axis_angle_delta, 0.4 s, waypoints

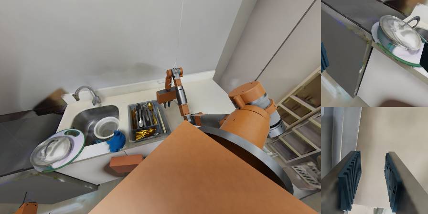R 431 -496 115, 1 0 -100, -34 -94 -1, 23. L 467 383 146, 93 -1 -36, 9 -96 27, 88. Base. Head -45 48. Camera 41 -42 755, 48 -47 -74, -71 -71 -1

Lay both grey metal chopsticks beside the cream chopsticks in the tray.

right position: -4.1 -9.8 -0.9; rotation: 0.03 -0.02 1.00 4.8; gripper: 3.8
left position: 0.0 0.0 0.0
base: 0.0 0.0 0.0
